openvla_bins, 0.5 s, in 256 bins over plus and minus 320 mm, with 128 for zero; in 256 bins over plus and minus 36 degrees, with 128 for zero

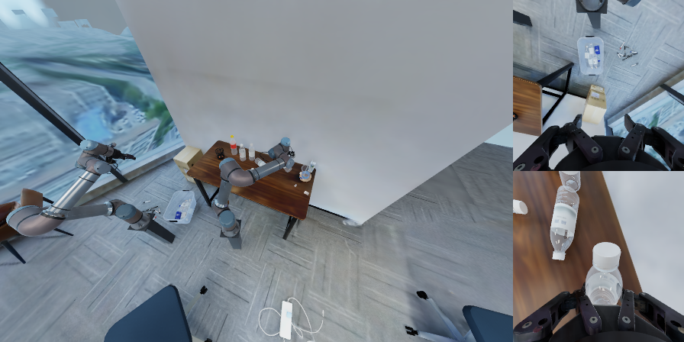R 255 -85 1396, 9 48 87, 67 -68 30, 60. L -1074 -104 1227, 4 20 98, -100 -4 5, 87. Camera 1125, 0 -65 -76

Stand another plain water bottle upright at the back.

133 122 133 172 114 181 58 128 128 128 128 128 128 254
